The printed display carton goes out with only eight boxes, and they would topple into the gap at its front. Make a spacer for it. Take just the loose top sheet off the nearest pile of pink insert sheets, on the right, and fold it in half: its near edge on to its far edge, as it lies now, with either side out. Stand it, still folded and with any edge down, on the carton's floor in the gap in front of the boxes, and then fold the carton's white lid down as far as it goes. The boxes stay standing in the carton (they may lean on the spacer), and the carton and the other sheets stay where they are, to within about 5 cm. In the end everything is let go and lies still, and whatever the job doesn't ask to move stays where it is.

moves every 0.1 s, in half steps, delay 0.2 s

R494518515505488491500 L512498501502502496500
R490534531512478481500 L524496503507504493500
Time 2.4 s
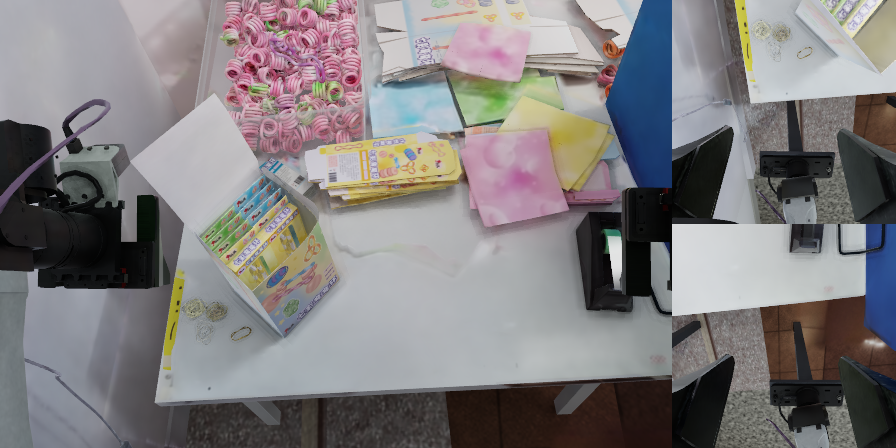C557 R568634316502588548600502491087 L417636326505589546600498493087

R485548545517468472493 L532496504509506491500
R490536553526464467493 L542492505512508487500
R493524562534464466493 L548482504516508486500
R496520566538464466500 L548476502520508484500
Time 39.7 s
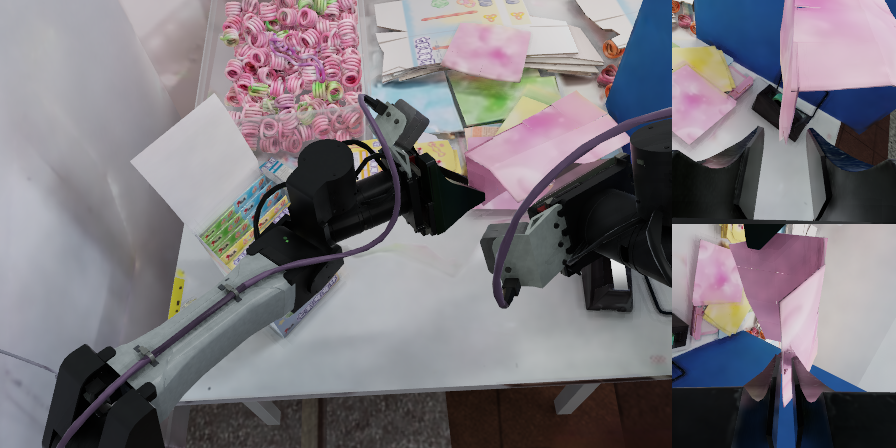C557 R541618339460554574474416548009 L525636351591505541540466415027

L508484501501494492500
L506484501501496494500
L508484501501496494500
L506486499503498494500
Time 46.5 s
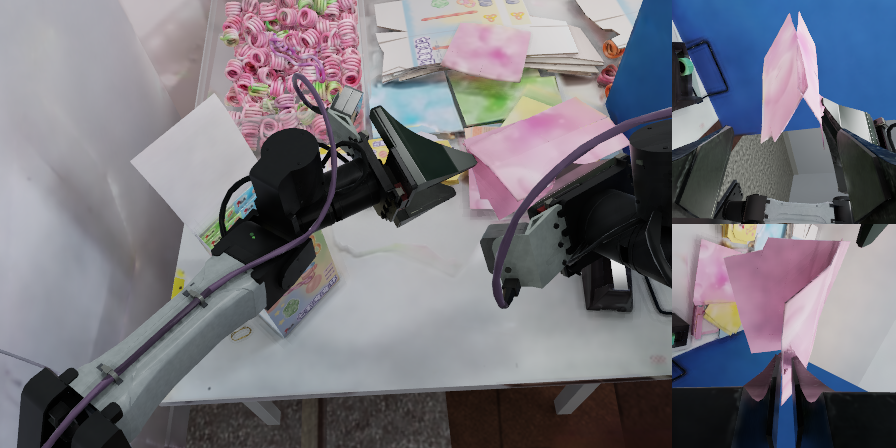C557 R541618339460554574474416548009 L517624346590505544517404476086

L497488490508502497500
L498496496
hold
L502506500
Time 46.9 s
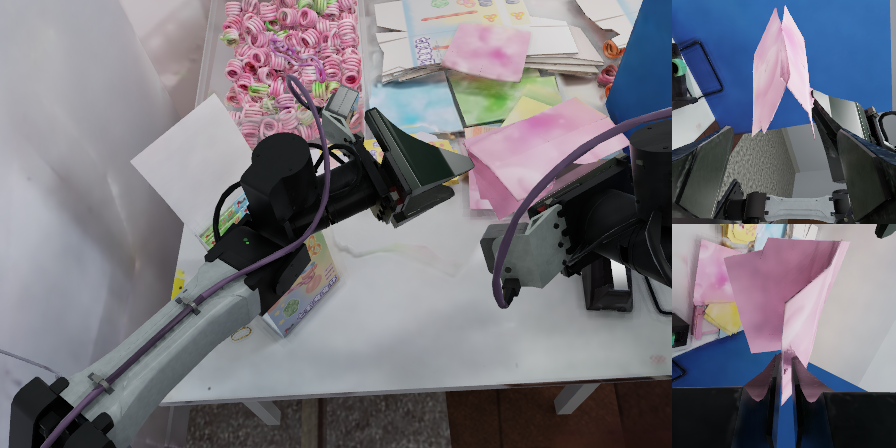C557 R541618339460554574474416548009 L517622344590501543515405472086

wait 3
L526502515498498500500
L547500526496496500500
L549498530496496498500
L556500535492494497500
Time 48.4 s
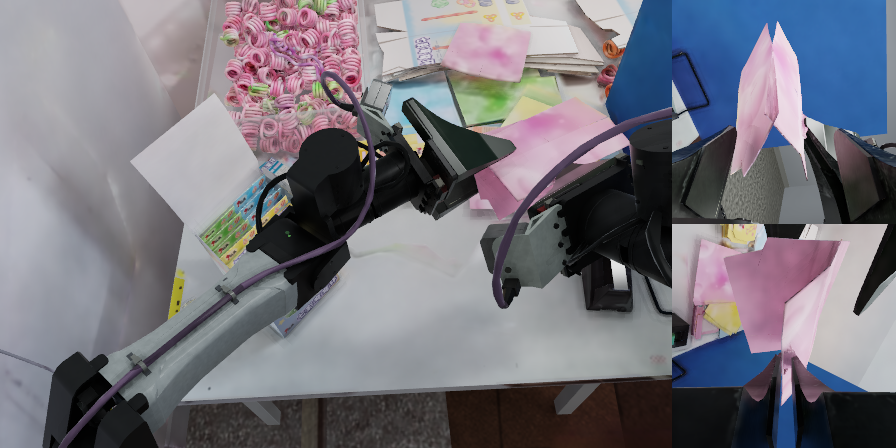C557 R541618339460554574474416548009 L528620348586500551512403479078

L515500508464464480493
L507500505462462479489
L502500504460460479492
L495494505470470482460
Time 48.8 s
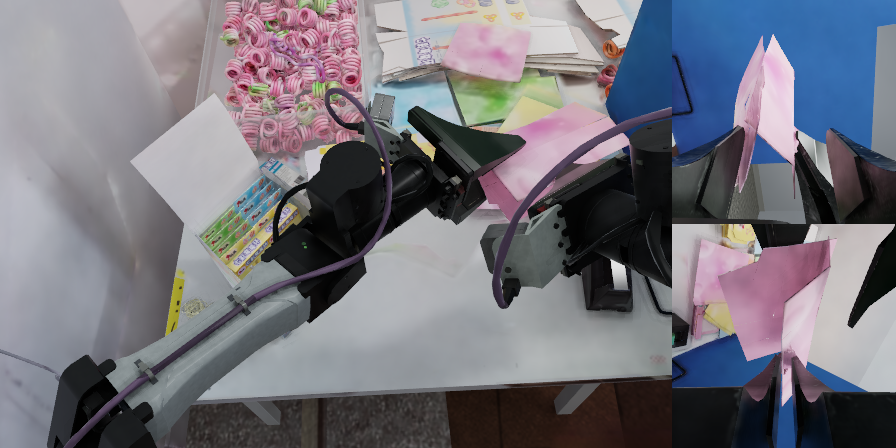C557 R541618339460554574474416548009 L532620347579501561506400493065

L491496509479478490460
L489502511487486494469
L491506507488490497490
L494506503490492499495
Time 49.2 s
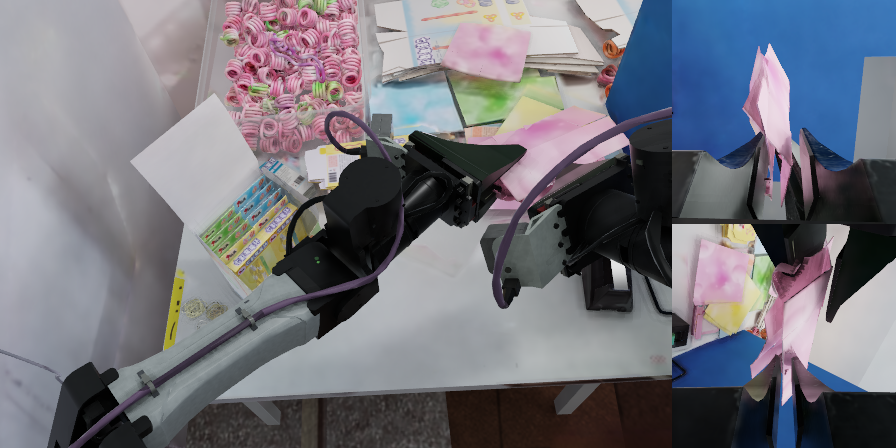C557 R541618339460554574474416548009 L532619347572501569500400502019

L496506502492494499500
L498504500494496499500
hold
L500502496
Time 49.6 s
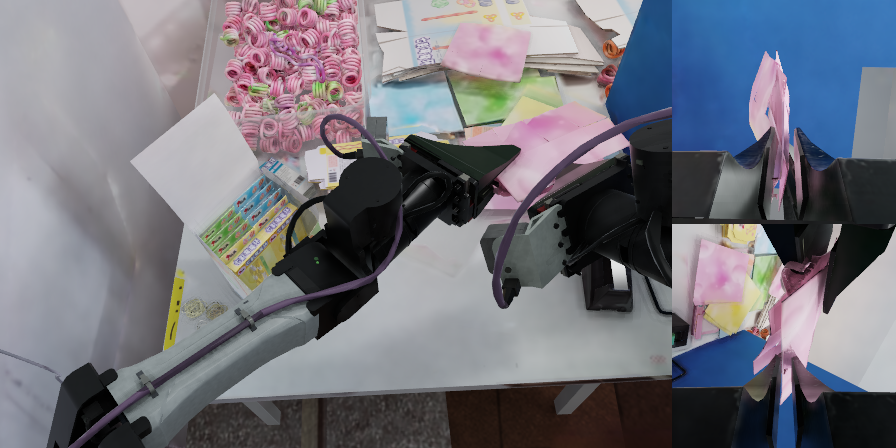C557 R541618339460554574474416548009 L531619348570503571499400505015

L502502496
hold
hold
hold
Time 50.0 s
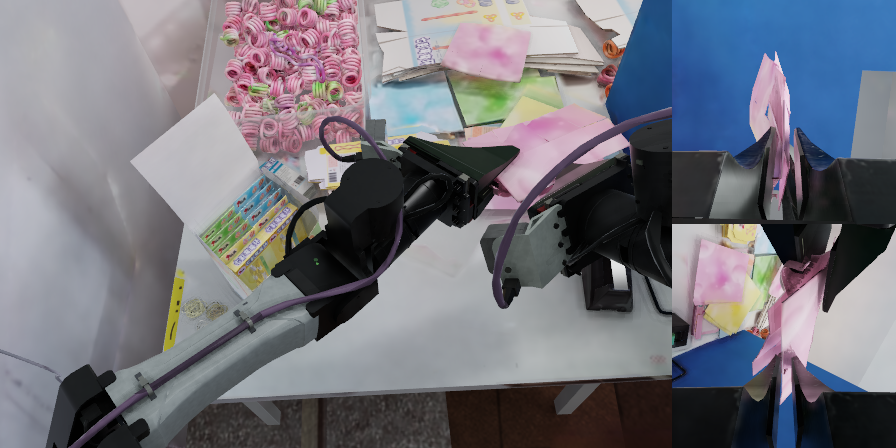C557 R541618339460554574474416548009 L531620348570504572499400506015

L500500498500502500495
L500500498500502502495
hold
hold
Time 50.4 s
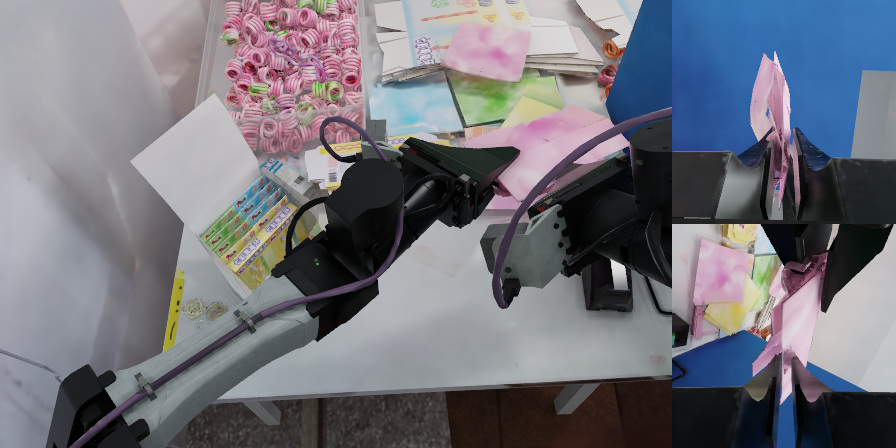C557 R541618339460554574474416548009 L531620348570504572499400506011

hold
hold
hold
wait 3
L500496502
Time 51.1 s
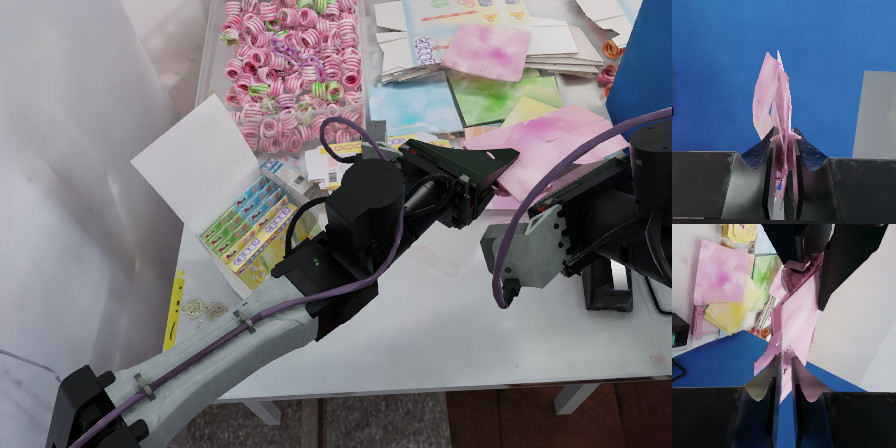C557 R541619339460555574474416548009 L531620348570505572499400507011

L500496502
L500496502
L502496500
L502496500
L502496500
L500496502502500498490
L502496500502500498490
L502496500502500498492
L502496500502500498492
L500496502502500498492
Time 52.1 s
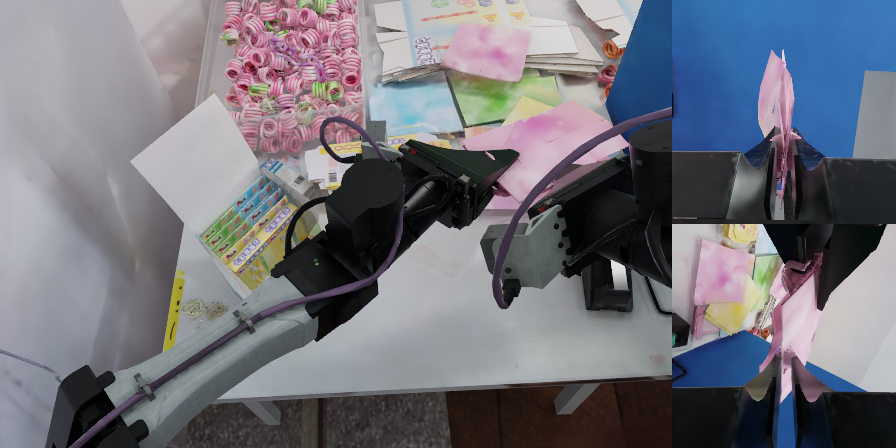C557 R541619339460555573474416548009 L531620348570505572499400507009

hold
L502496500
L502496500
L502496500
L500496502
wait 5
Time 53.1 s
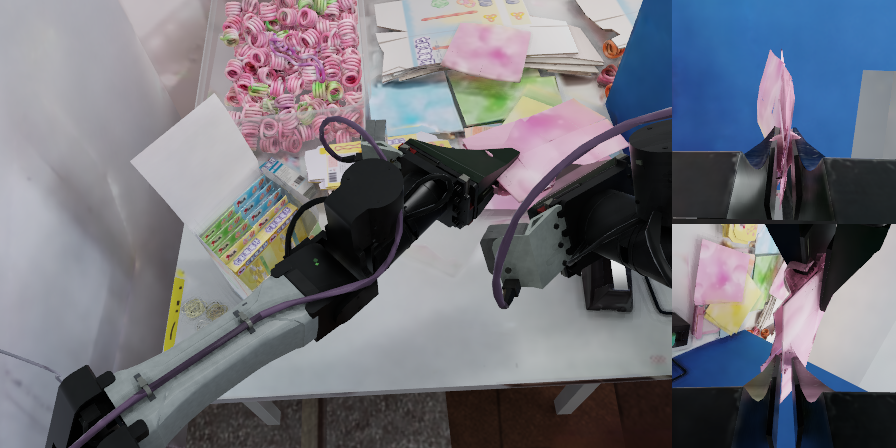C557 R541619339460555574474416548009 L531619348570504572499400506009

hold
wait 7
R500500500500500500514
R500500500500500500514
R500498500500498500512
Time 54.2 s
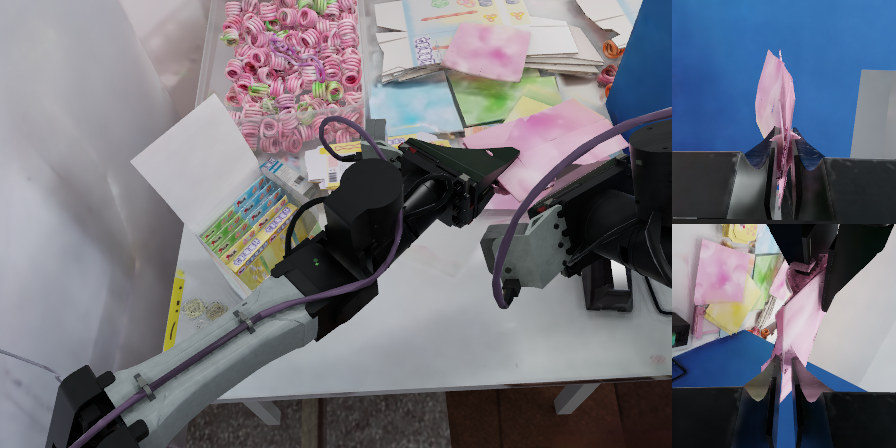C557 R541619339460555574474416548009 L531619348570503572499400506009

L500504502
L500504502
R496500500 L500504502
L500504502
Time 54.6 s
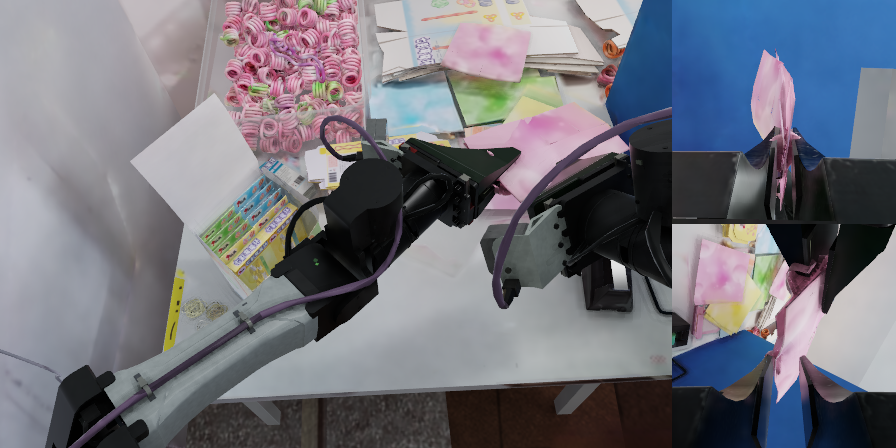C557 R541619339460555574474416548022 L531619348570503571498400506009

R513494473 L500504502
R530490449 L500504502
R535490446 L500504502
R548494429 L476504501503502512492
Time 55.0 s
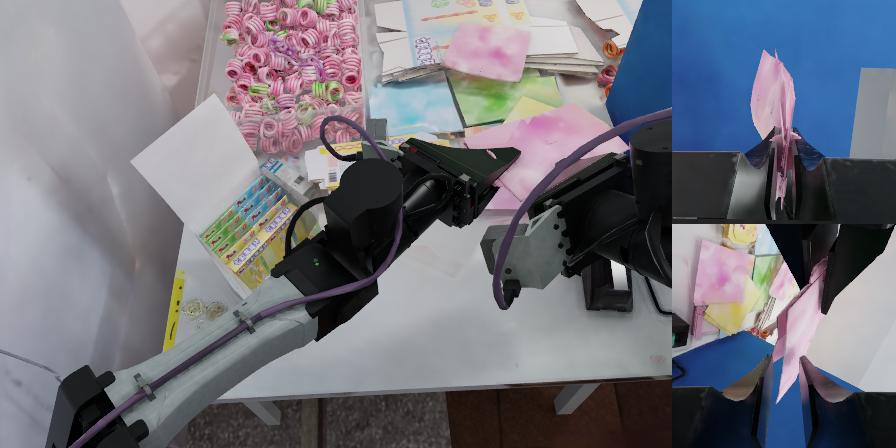C557 R541618338459554574474416547022 L531619348570503571498400506009

R551506423 L452504500507506525492
R544520437490500497500 L452504494507508527492
R546528435488500497518 L437496491510512531492
R550534431488500497518 L432492480514516536492
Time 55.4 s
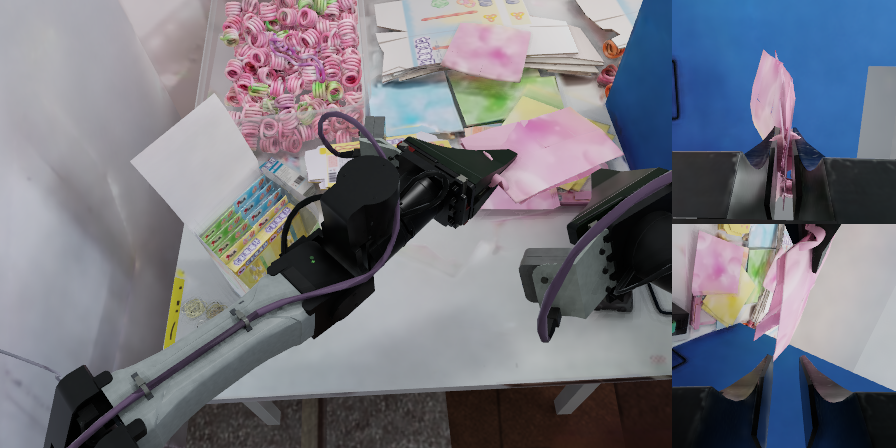C557 R548613328459550576475414544022 L528621349571507571506400504009

R545540441488500497511 L444496479510516531492
R525530457490498497500 L438496479512516534492
R507526475490496497500 L434496476514520538492
R501530488488498497500 L420492477515522544492
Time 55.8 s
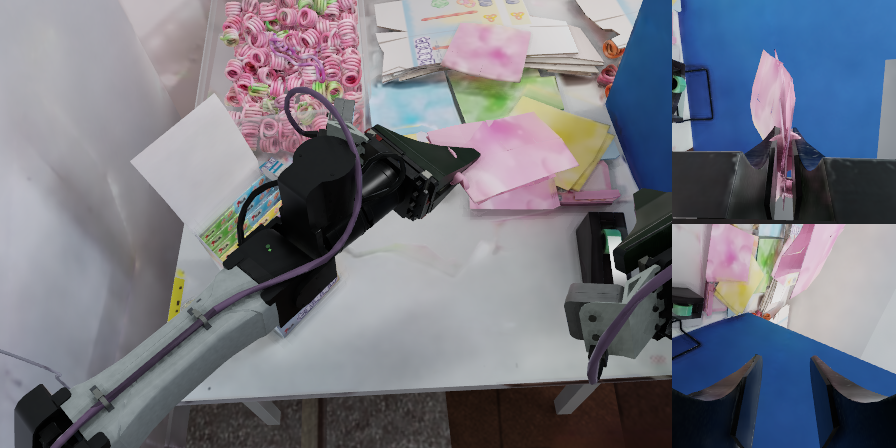C557 R555613320459550576476414544040 L519620349573513567520402497009

R503530490490500497500 L412486476519522546492
R503528492490500499500 L413486470519524546492
R505528493490500499500 L416496464517524548492
R503520492492500499500 L416506464514526550492
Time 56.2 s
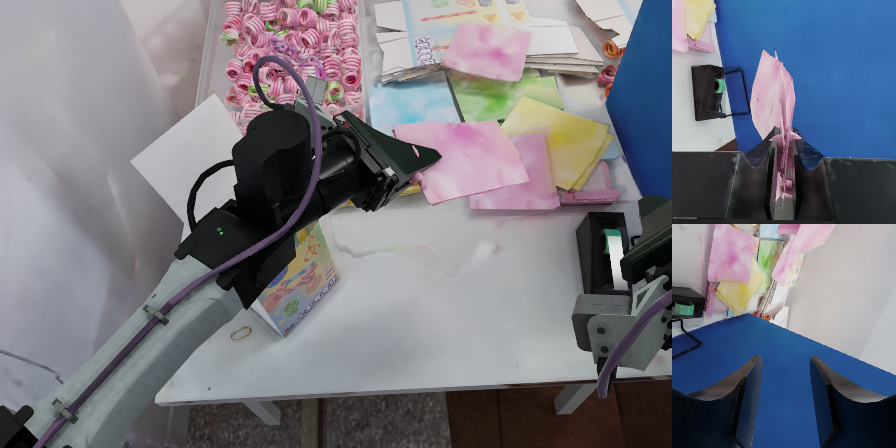C557 R555614320459552575475414545040 L507619350574522564539409486009

R505512493 L414510464514526552492
R503506494 L412510462514526552492
R502502496 L412510462512524552492
L414516462510524552492
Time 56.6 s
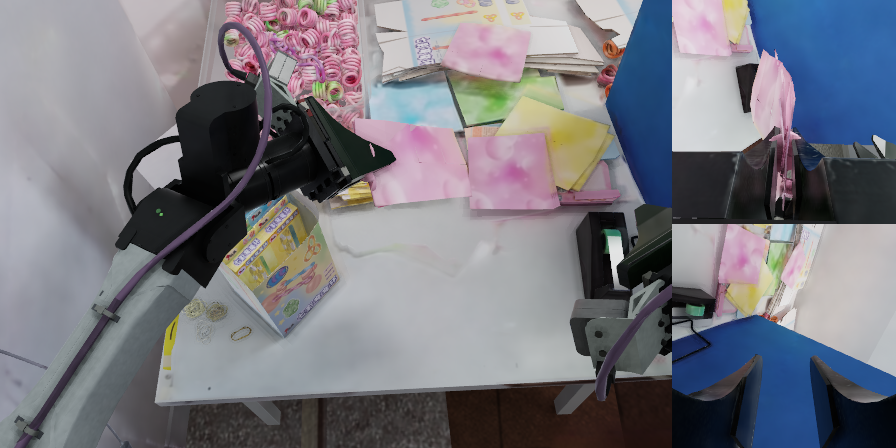C557 R555617319459555573474416548040 L494617350573532560557422473009

L414520464510524552492
L415530468506524551492
L417538472504524553492
L416544474502524553492
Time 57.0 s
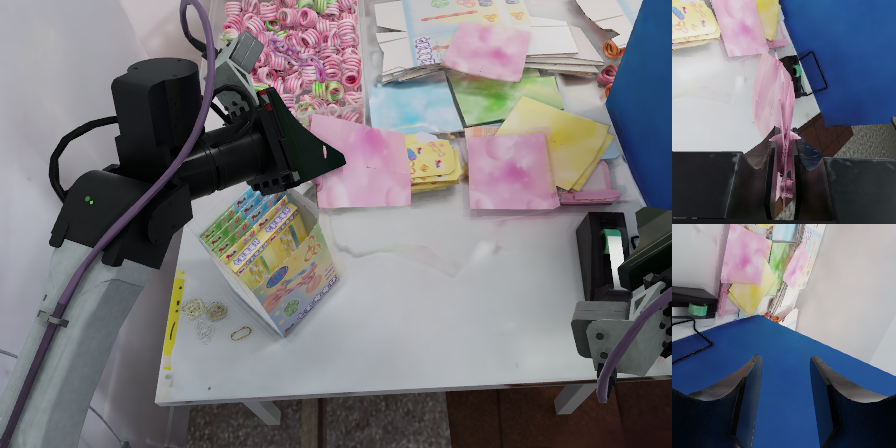C557 R555617319459555573474416548040 L480613347569541560570441460009

L416544474502524553492
L415540470502524553492
L415536470502524553492
L421534471500524548492
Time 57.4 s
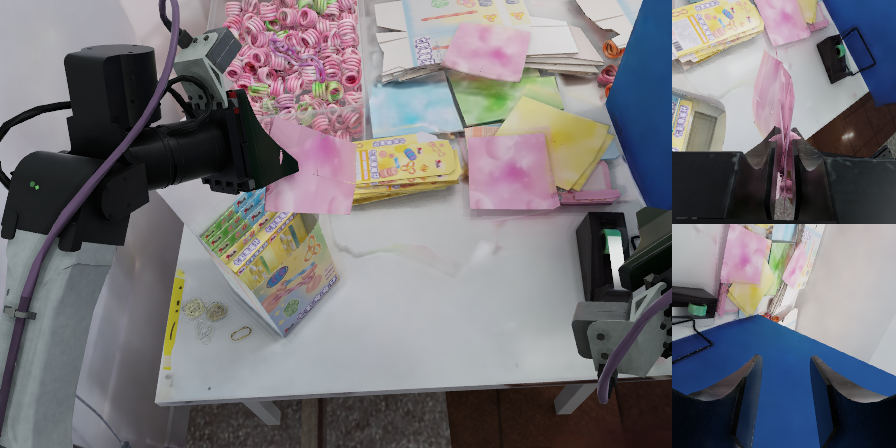C557 R555617319459554573474416548040 L465614347561553559579466449009

L429536472497520544492
L439536473496518538492
L457536475491512527492
L460532477491508523492
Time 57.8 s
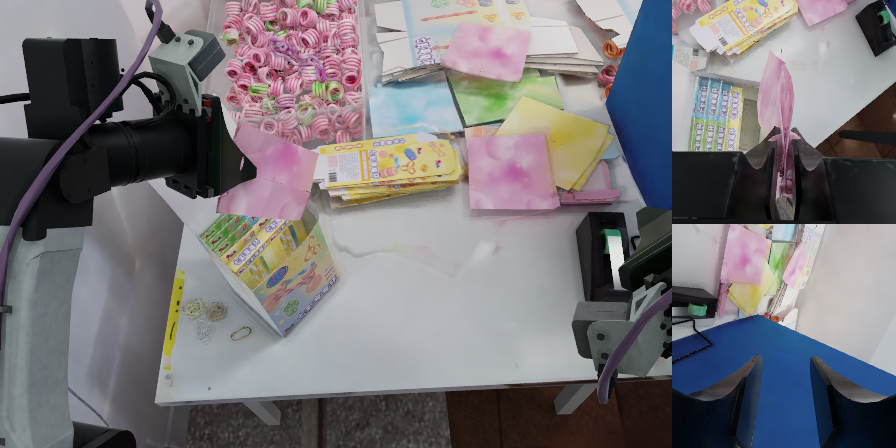C557 R555617319459554573474416548040 L456615346556559558579483441009

L464528480492506521492
L466524484492506519492
L468522484492504517492
L470524484490504517492
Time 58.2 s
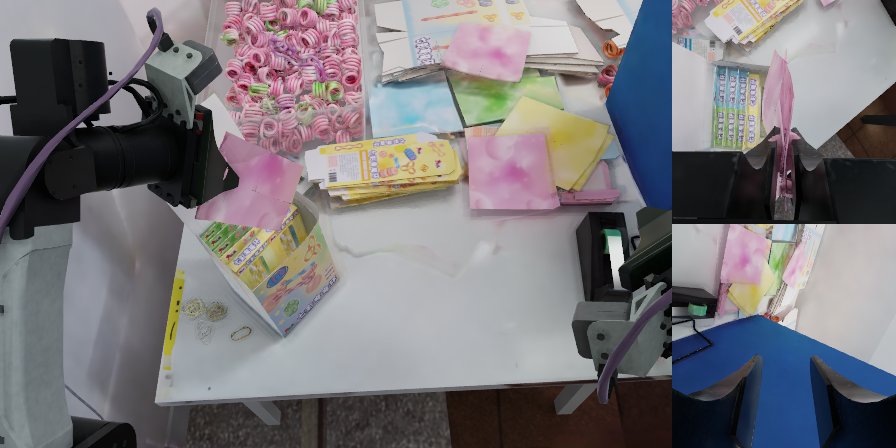C557 R555617319459554573474416548040 L452615345553563557577492437009

L470526482490502515492
L470524484490502515492
L474524485490502513492
L480522484489500511492
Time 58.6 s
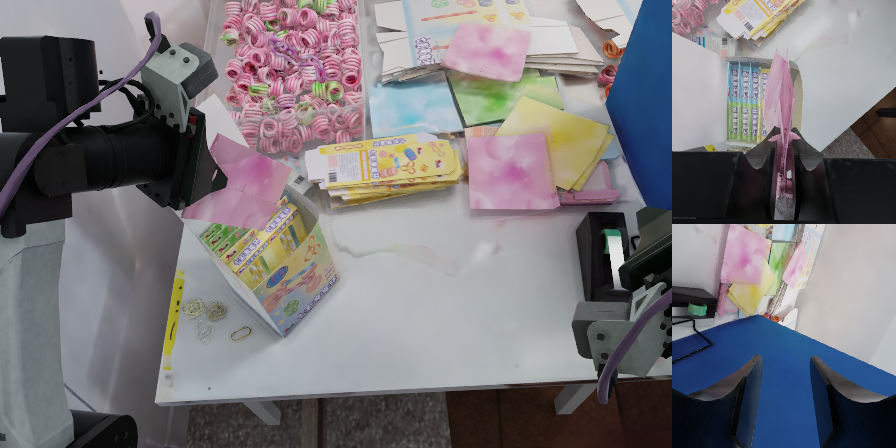C557 R555617319459554573474416548040 L449616345551565557576498435009

L486522484487500507492
L488520484487498505492
L489522487487498505492
L489522487488498503492
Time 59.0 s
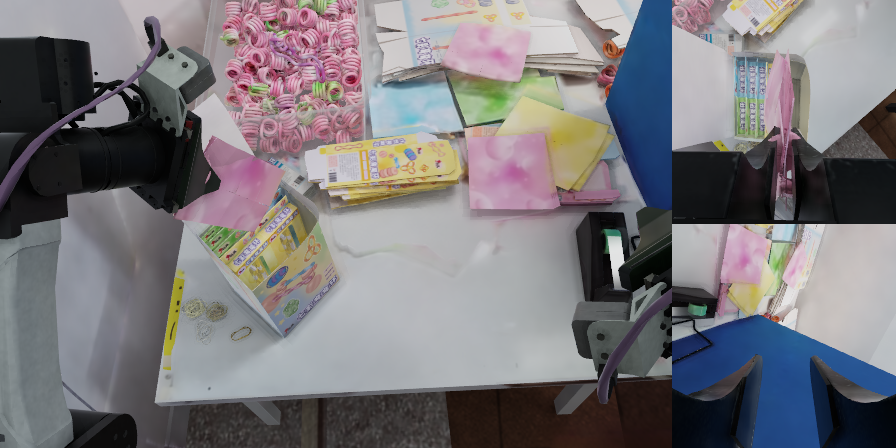C557 R555617319459554573474416548040 L447616345549566557575501434009

L491520489488498503492
L495516491490498501492
L499512494494500501492
L500504496
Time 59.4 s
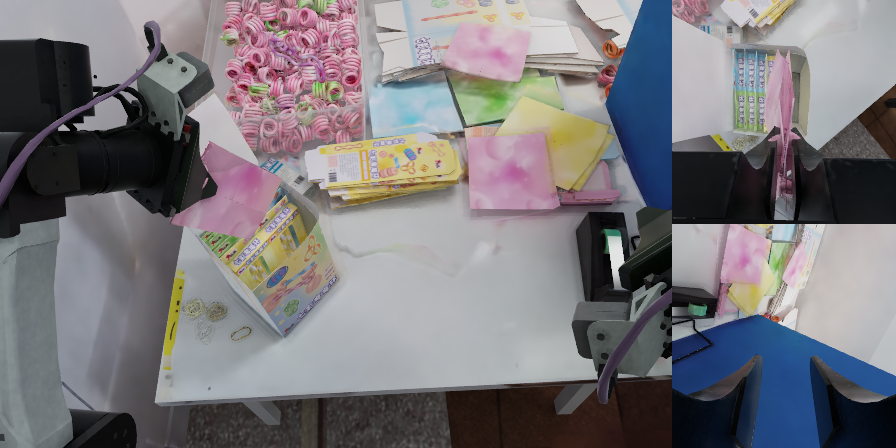C557 R555617319459554573474416548040 L446618343548569554576498435009

hold
hold
L507524505491500505492
L513546512484500512492
L527560513480500516492
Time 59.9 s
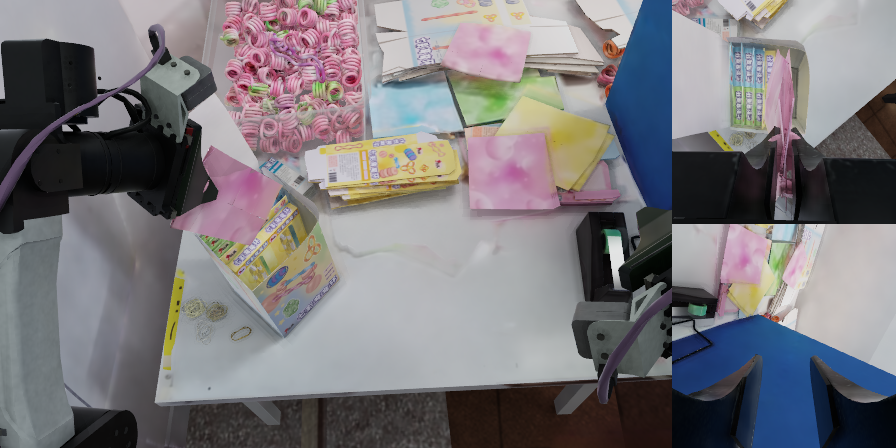C557 R555617319459554573474416548040 L446619343547570554576498435009

L539570511476500517492
L544568505476500517492
L542562501478496518492
L536568504478494518492
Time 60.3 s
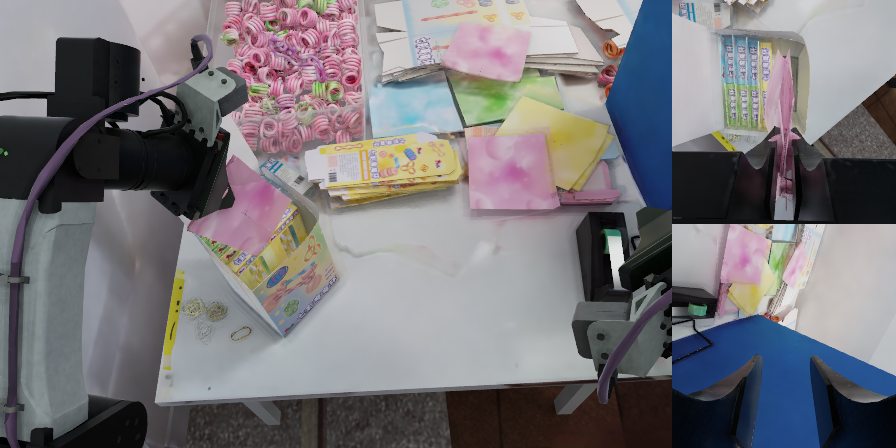C557 R555617319459554573474416548040 L451627345542579545574499433009

L531578510476492519492
L518588520476492519492
L511592529476492519492
L507574527482494516492
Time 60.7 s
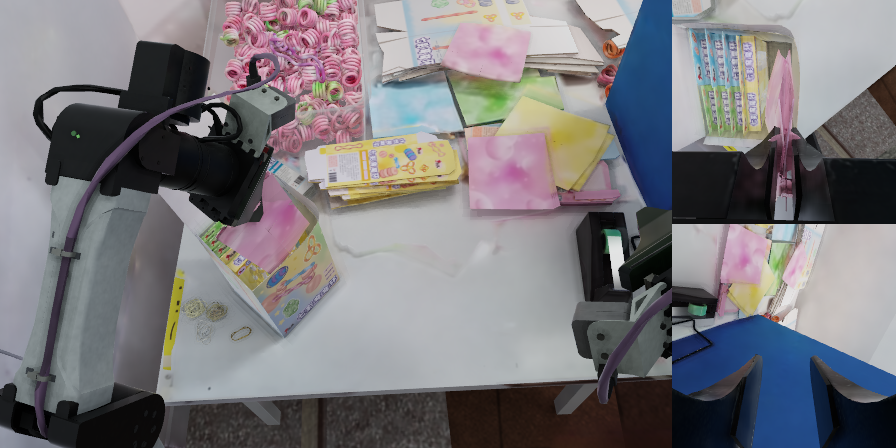C557 R555617319459554573474416548040 L456638346534587536574499433009

L505572529486496515492
L505578525486496513492
L505572525491498511492
L505580527493498507492
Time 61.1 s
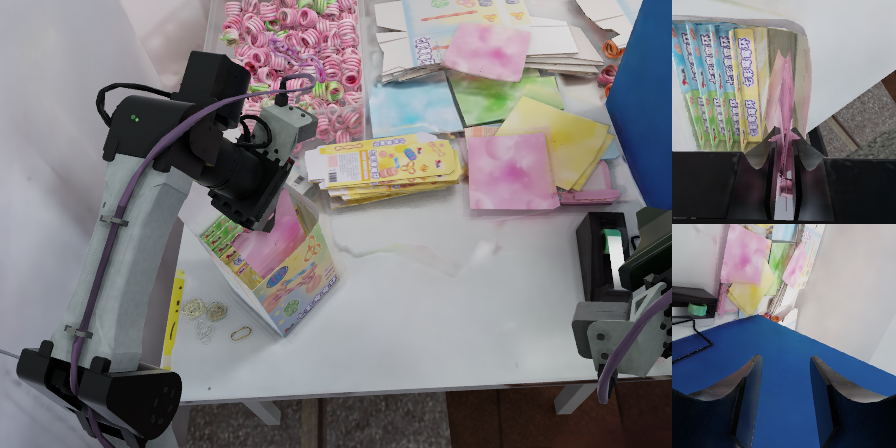C557 R555617319459554573474416548040 L455650348526593527576498435009

L505582527
L505572523
L507554523508500499492
L509532525514500498492
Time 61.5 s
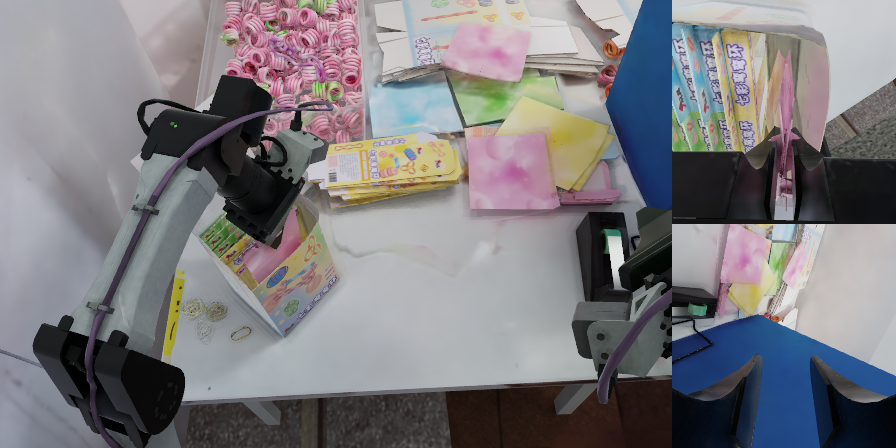C557 R555617319459554573474416548040 L454665349521596517576495435009

L508522521516500498492
L506508517514500498492
L506498515517500496492
L506494515515500496492
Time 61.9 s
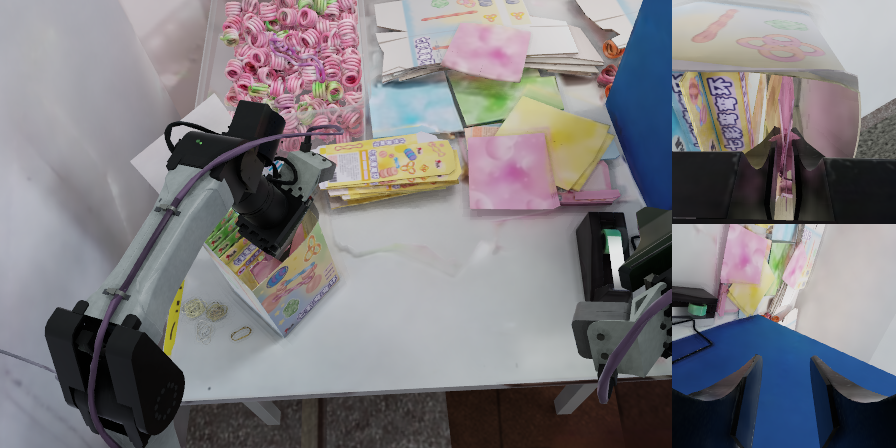C557 R555617319459554573474416548040 L454675350520596517576495435009

L507496509512500497492
L507496509512500497492
L505496507510500497492
L504496504510500497492
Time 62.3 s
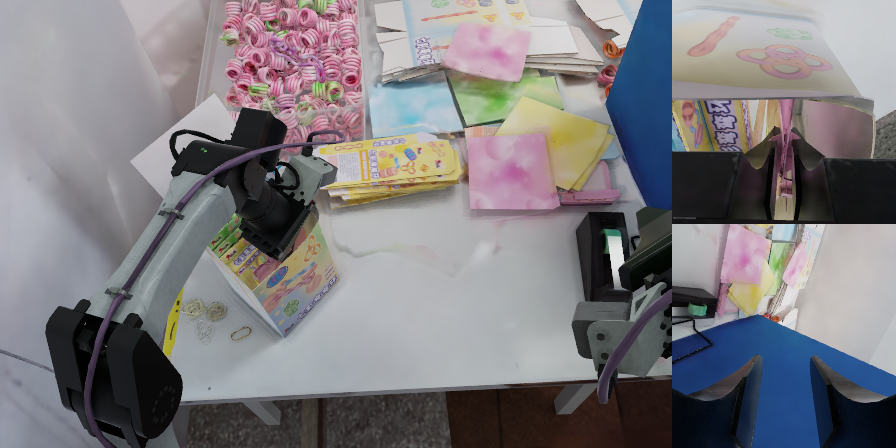C557 R555617319459554573474416548040 L455677351521596519576496435009

L505492507510500497492
L505488505510500497492
L505482507510500497492
L505480505510500497492
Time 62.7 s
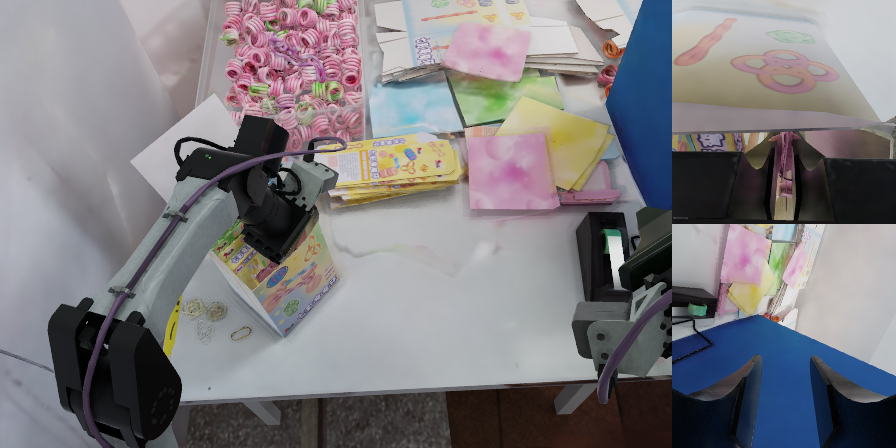C557 R555617319459554573474416548040 L455680351521596519576496435009

L505478505510500497492
L506480503510500497492
L506480503508500497492
L504480502508500499492
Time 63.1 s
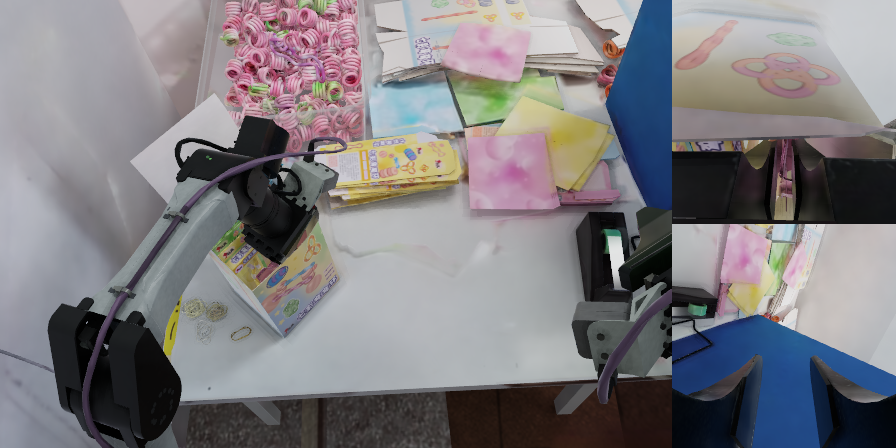C557 R555617319459554573474416548040 L455680352521596520576497435009

L502486504
L502494502
hold
hold
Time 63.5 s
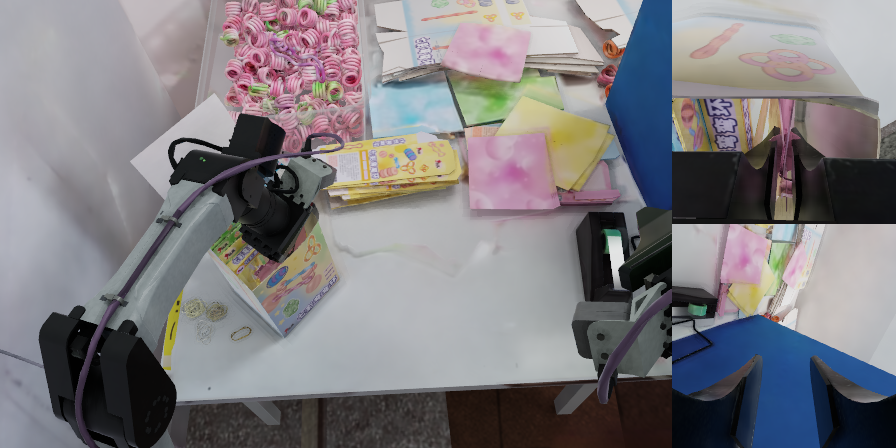C557 R555617319459554573474416548040 L455677352522595524576499435009

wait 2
L502508500
L502514500
L502514500498500500514
L500512498498500500510
L500506498498500500508
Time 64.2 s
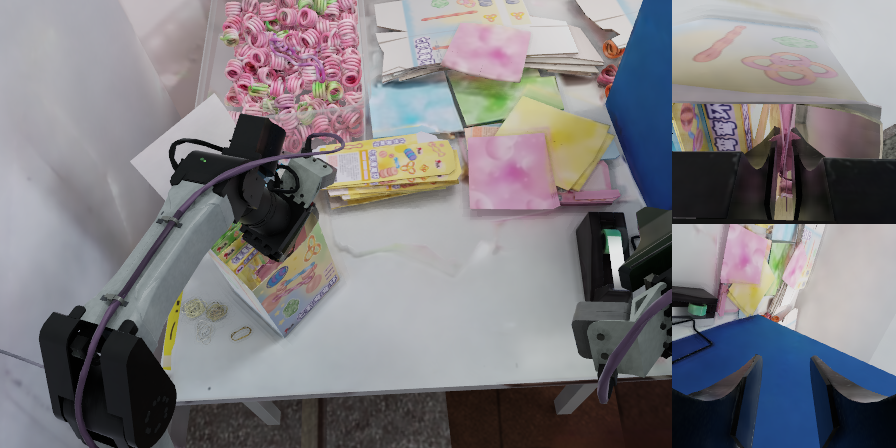C557 R555617319459554573474416548040 L455678352521595524576499435010

L500506498
L500506498
L500506498
L495470493
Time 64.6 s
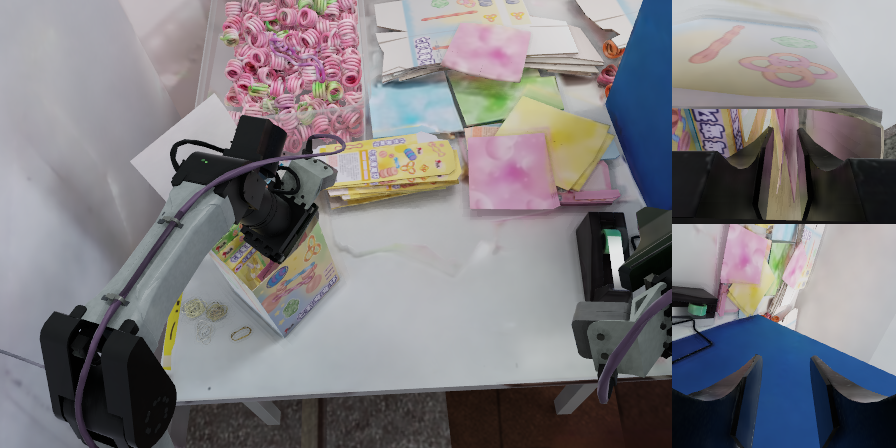C557 R555617319459554573474416548040 L455678352521595524576499435019

L491432489
L484398482505500495500
L477380475507500491500
L463386453512502483506
L452386446519502476506
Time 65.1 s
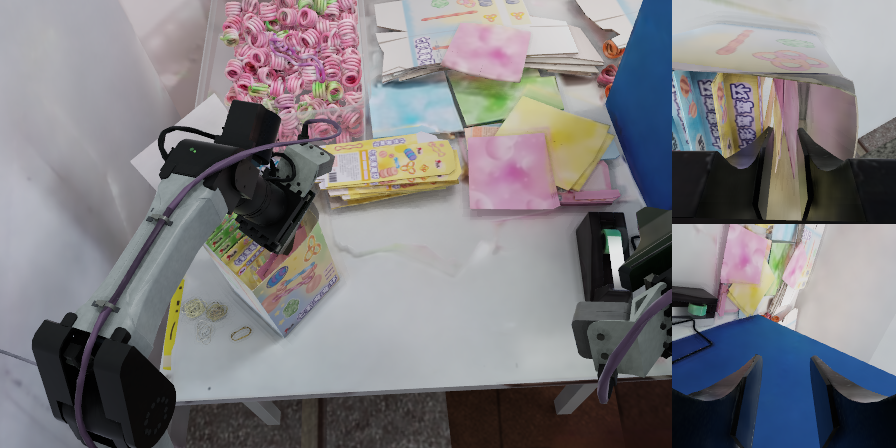C557 R555617319459554573474416548040 L455667353523593529576501435019

L444394445526502471509
L445410449528504469506
L441440469528504469525
L441460489530504469522
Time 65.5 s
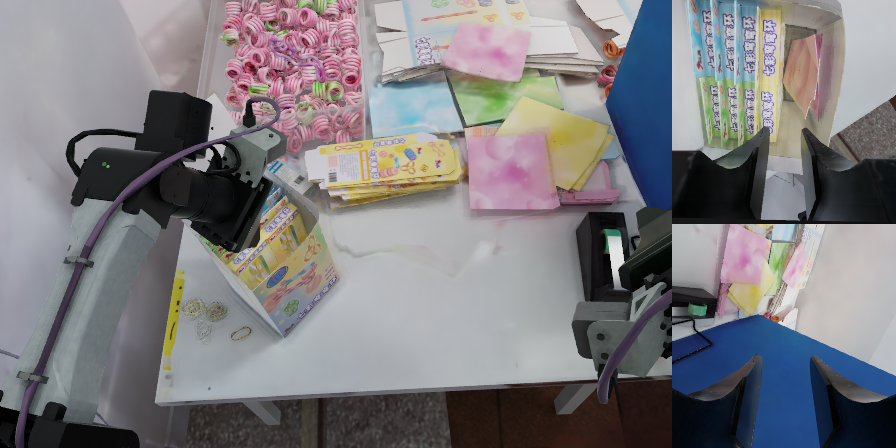C557 R555617319459554573474416548040 L444648345532584543579501439029

L461476504525506475512
L460478513529506475521
L453476521533506474521
L454480519531504477513
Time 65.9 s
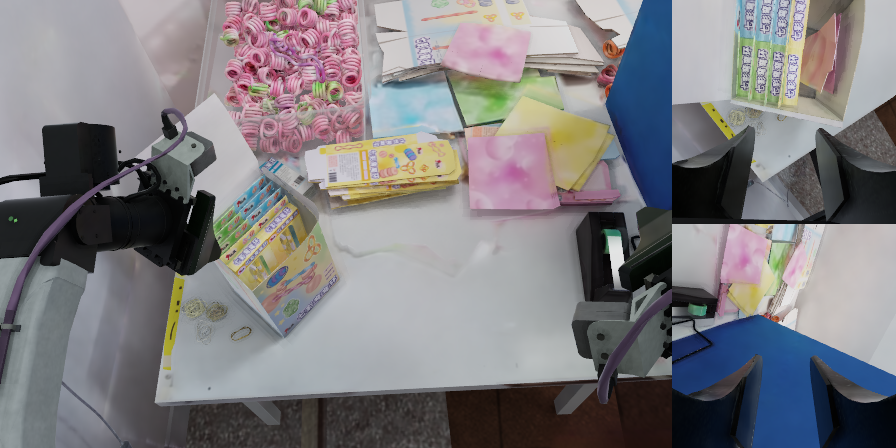C557 R555617319459554573474416548040 L434644342539575554582498442058

L453470525531502473516
L459466527532502469516
L466462532527500461510
L474460535521496456500
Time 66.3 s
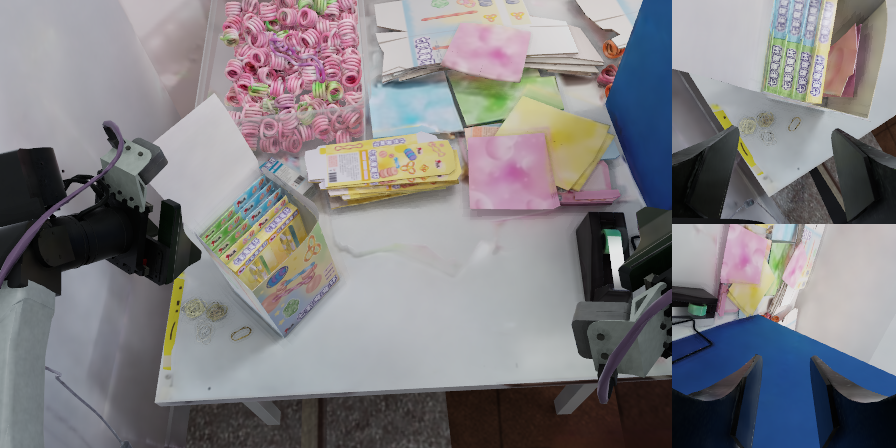C557 R555617319459554573474416548040 L423643343544563564585494448086

L493454540516496451500
L497460542508494447500
L495468544500492444500
L493470545497490441500
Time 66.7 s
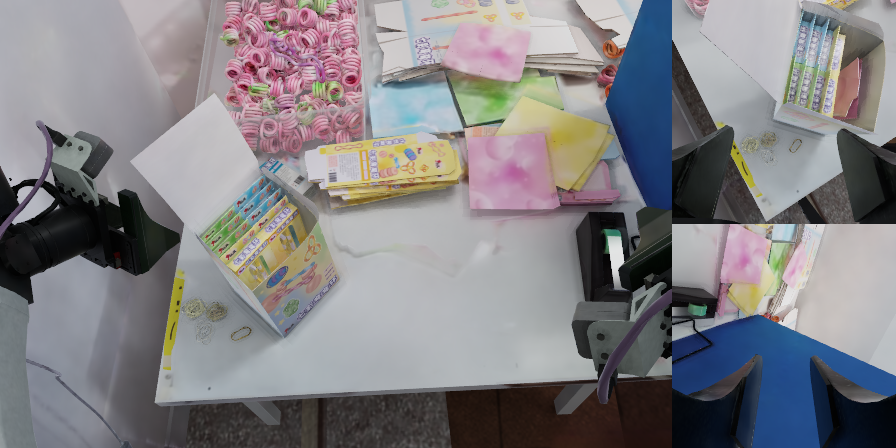C557 R555617319459554573474416548040 L418637347549548573586483452086

L491468545497490441500
L489464543499490441500
L492474533499494456500
L497488524499500472500
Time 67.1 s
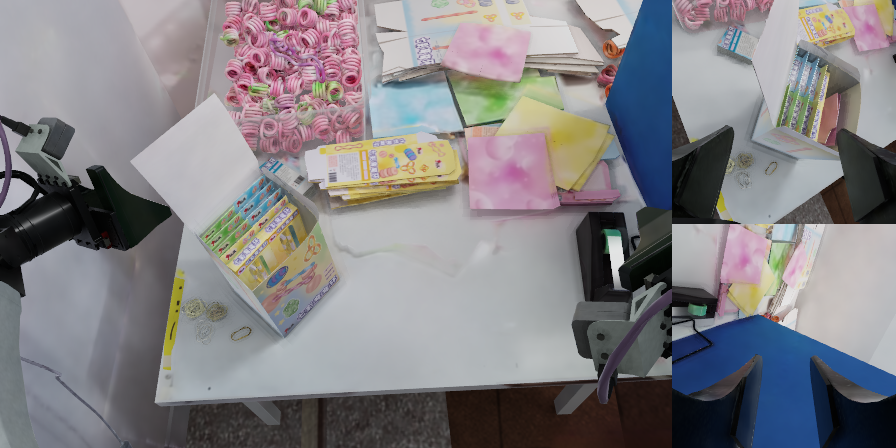C557 R555617319459554573474416548040 L416633353553536577583461460086

L500496516500504482500
L499502512499504488500
L497506510499504490500
L497508510499504492500
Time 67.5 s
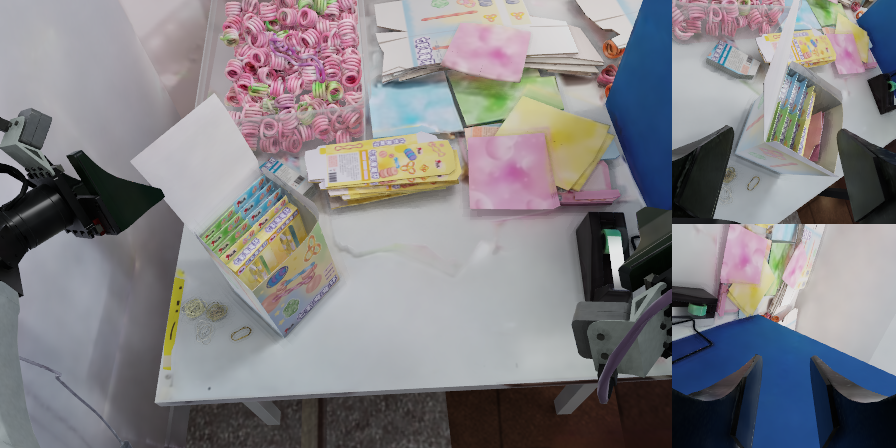C557 R555617319459554573474416548040 L416630354555531578580454462086

L497508508499504494500
L497506506
hold
hold
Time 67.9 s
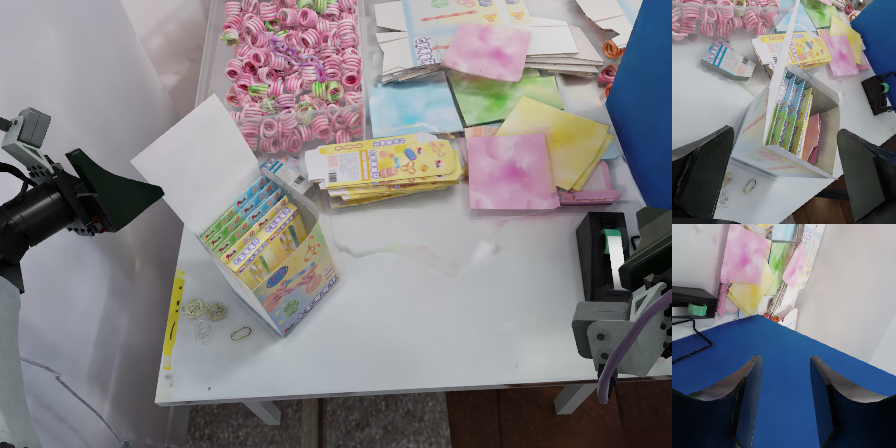C557 R555617319459554573474416548040 L416632356557529577578451461086

hold
hold
hold
L522502519502498502500
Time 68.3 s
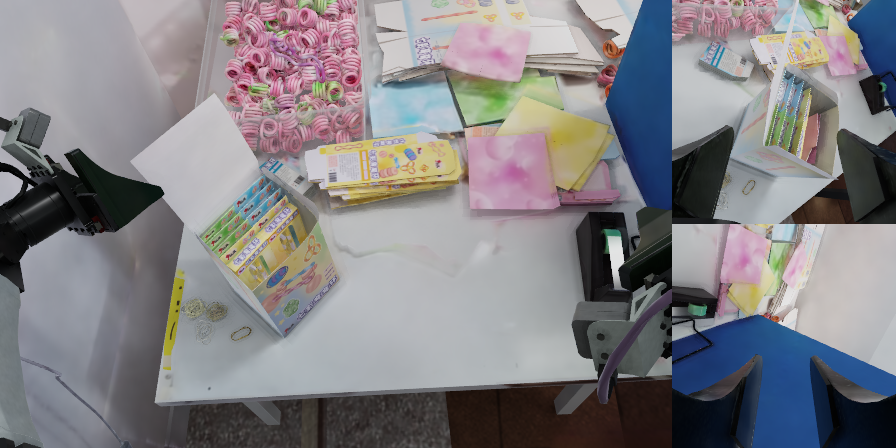C557 R555617319459554573474416548040 L416631356558529577577451460086

L544504539
L543506543502496504500
L552502538507494511500
L549502532510490517500
L553500508517490530500
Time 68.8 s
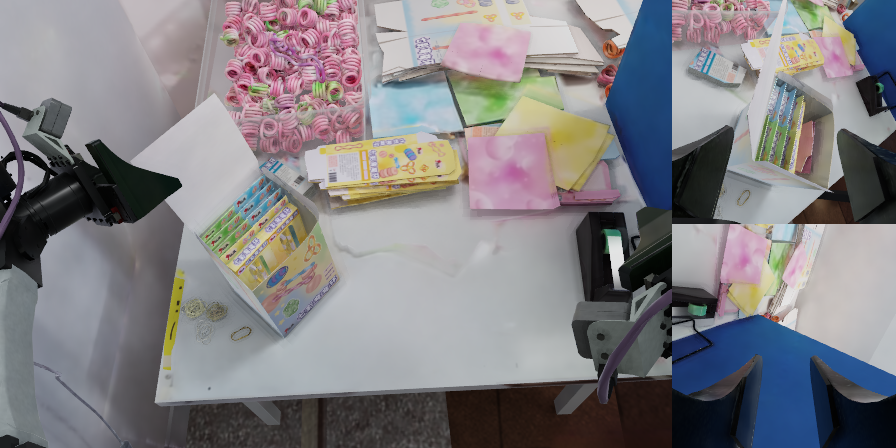C557 R555617319459554573474416548040 L424633361559529576577452458086

L556486484523492541500
L550476466528494550500
L545472459530498556500
L545490459524500557500
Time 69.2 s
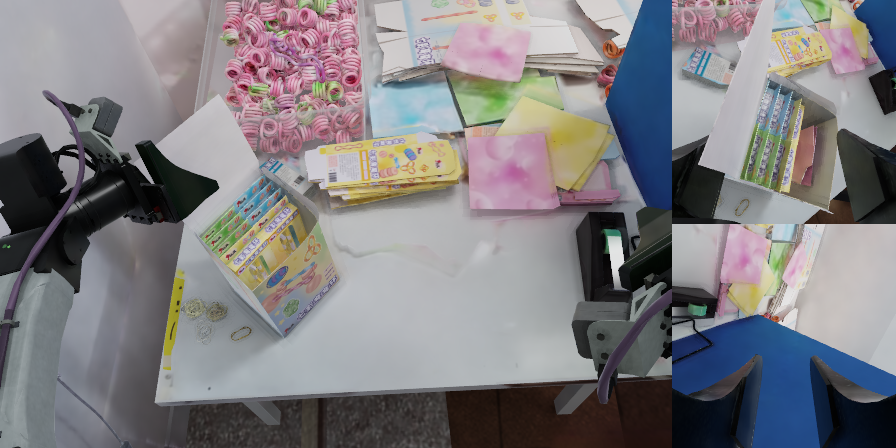C557 R555617319459554573474416548040 L436634358555532577583468454086

L542514454515500558500
L544532451500502550500
L542540447489502543500
L536536450484500534500
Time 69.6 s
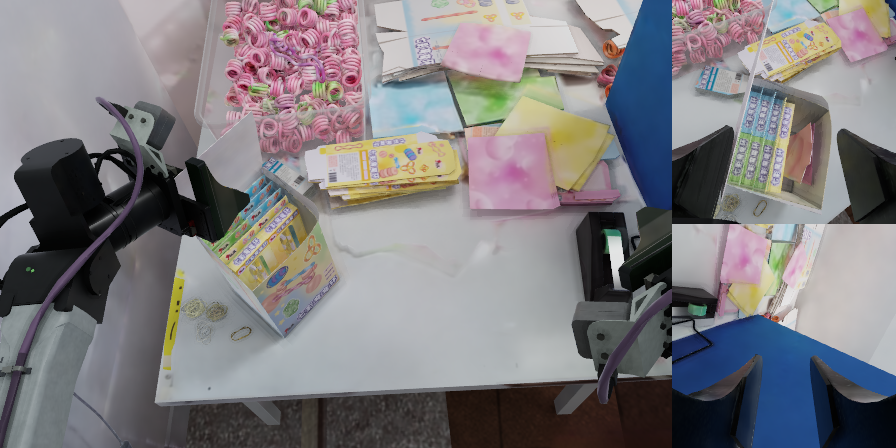C557 R555617319459554573474416548040 L446634353553537576584489447086

L534540450480500530500
L532542449481500528500
L532540453481502526500
L524546463483502524500
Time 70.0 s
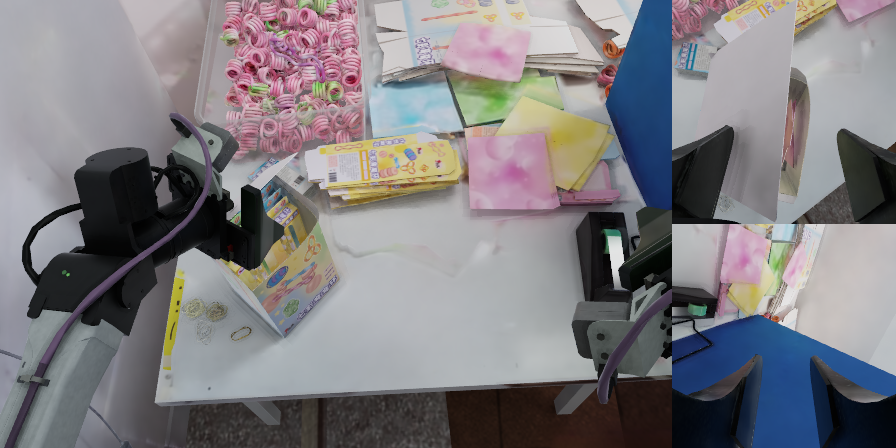C557 R555617319459554573474416548040 L455642346551552569582494443086

L515550472483498522500
L508552479486498520500
L506552483486496520500
L502544484488496517500
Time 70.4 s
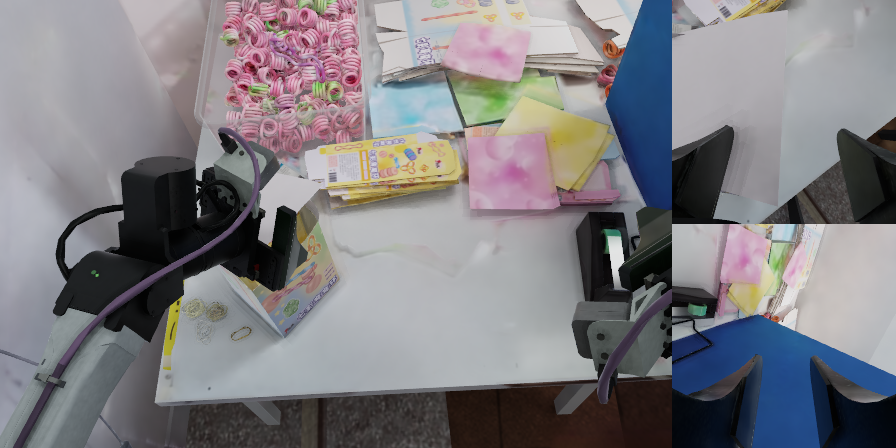C557 R555617319459554573474416548040 L461647341550560563580496440086

L498538486490496515500
L493534487493494511500
L495534487493494511500
L497530490495496509500
